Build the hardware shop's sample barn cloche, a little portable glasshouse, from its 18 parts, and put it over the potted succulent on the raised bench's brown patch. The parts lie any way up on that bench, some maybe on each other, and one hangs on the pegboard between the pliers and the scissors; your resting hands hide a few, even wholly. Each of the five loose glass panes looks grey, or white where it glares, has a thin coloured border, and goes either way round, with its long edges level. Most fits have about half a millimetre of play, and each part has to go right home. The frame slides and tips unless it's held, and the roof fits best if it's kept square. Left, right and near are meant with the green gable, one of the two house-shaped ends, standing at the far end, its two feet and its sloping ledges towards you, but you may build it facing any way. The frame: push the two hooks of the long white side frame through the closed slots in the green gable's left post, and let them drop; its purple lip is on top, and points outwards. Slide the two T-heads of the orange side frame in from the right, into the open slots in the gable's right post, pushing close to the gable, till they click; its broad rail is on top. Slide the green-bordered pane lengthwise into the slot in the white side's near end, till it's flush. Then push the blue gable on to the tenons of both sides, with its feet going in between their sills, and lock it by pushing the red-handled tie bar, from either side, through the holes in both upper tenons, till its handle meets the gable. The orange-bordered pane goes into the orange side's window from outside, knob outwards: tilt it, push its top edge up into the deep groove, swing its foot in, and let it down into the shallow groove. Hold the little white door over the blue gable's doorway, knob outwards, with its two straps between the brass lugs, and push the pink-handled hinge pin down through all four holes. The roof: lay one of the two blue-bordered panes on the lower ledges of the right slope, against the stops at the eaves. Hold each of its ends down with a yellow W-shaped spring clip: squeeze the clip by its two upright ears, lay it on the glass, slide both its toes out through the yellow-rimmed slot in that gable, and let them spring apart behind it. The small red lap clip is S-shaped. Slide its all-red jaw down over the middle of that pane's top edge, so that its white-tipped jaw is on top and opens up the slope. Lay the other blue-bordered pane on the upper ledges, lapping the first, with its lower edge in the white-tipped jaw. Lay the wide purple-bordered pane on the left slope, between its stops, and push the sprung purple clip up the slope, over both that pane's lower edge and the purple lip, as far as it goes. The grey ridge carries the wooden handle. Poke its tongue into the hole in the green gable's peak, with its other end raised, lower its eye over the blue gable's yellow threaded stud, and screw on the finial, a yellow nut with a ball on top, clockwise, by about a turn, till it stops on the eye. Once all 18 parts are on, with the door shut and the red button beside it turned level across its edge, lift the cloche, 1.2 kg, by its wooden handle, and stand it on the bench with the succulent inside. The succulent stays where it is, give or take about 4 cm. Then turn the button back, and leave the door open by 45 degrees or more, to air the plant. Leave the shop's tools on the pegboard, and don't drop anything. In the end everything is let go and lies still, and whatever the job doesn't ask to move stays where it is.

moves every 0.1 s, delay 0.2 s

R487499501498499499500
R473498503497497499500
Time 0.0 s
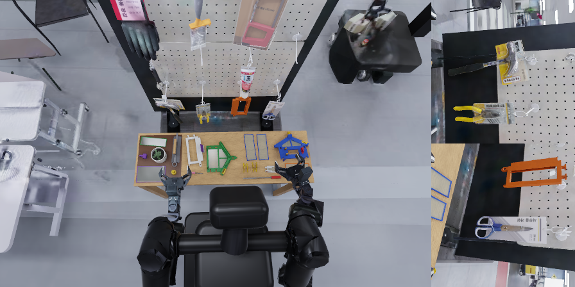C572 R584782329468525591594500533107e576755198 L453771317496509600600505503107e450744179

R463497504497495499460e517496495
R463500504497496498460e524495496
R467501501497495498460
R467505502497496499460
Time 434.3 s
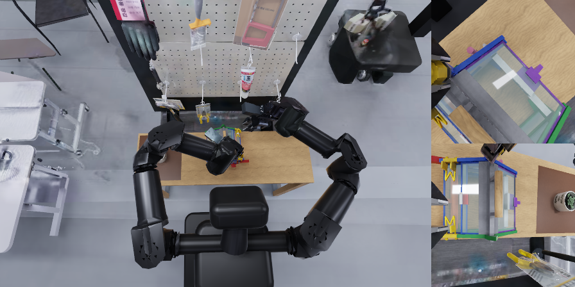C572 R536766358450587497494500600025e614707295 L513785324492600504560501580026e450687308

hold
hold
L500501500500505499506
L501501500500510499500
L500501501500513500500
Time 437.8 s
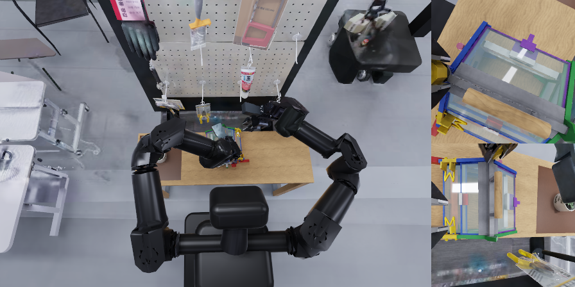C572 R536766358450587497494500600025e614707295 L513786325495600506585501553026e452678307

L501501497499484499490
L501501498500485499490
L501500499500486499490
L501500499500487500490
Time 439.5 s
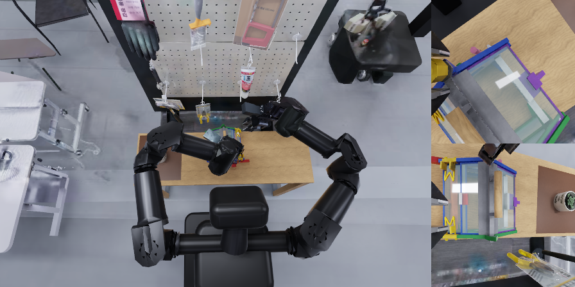C572 R536766358450587497494500600025e614707295 L513785325498600501555500584039e449692307

L502500497499491500500e500516499
L502500497499489499500e500517499
L502500497499485499500
L501499499500483500500
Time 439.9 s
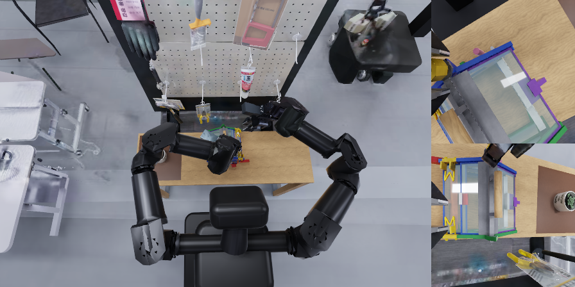C572 R536766358450587497494500600025e614707295 L513785325499600500542500591039e446696307

L503500497499484499500
L503500497499484499500
L502500498499486499500
L503500497499489499500
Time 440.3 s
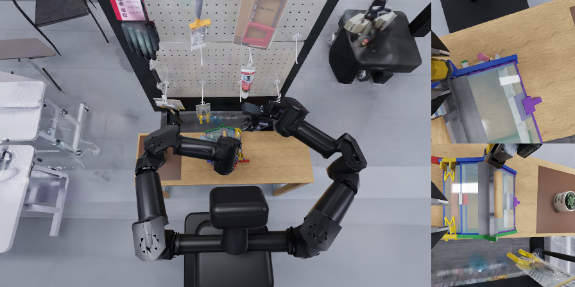C572 R536766358450587497494500600025e614707295 L513784325499600501518500598039e448703306

L502500498499490499500
L503499497499490499500
L501497503501490500500
L501497504501490500500
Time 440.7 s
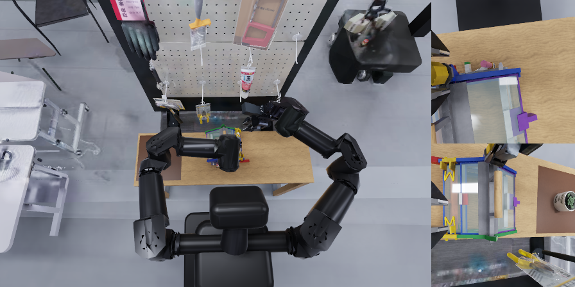C572 R536766358450587497494500600025e614707295 L513785323500600499503501600039e450706306

L500498502500490500500
L501498502500489500500
L501498501500488500500
L501499502500487499500
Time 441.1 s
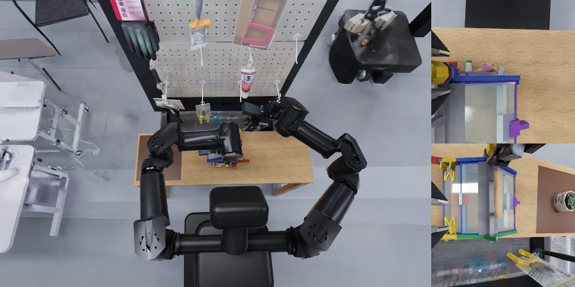C572 R536766358450587497494500600025e614707295 L513785324499600500488500599039e453704306

L501500501500486499500
L500501500499486500500e499492501
L500500501499492500500e499487502
L497499504
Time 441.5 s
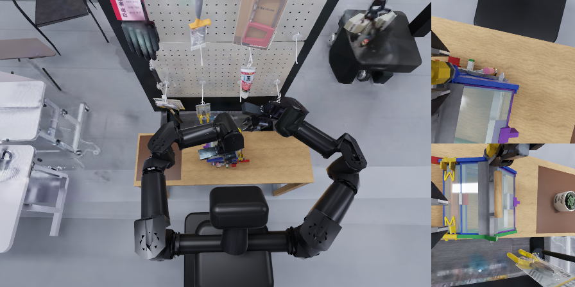C572 R536766358450587497494500600025e614707295 L514785323501600498468502595039e454705306

hold
hold
L501500499500493499500
L501500499500486499500
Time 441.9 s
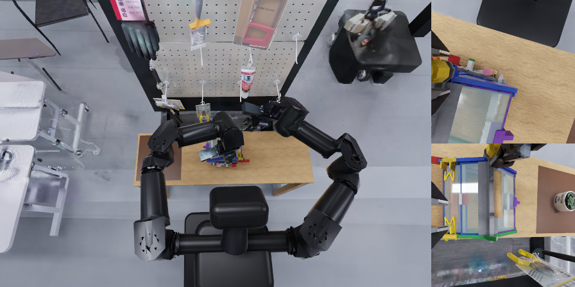C572 R536766358450587497494500600025e614707295 L514784324500600500465500594039e453702307

L497500503500482501500
L498500503500480501500e492488501
L497501503501476500500e487491501
L496501502501474501500
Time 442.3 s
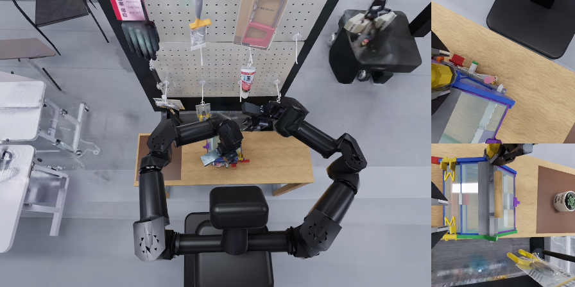C572 R536766358450587497494500600025e614707295 L515784324500600499444501583039e450701307

L497501499500471501500
L499500499500468500500
L498501498500468500500
L499502496499469500500e477520493
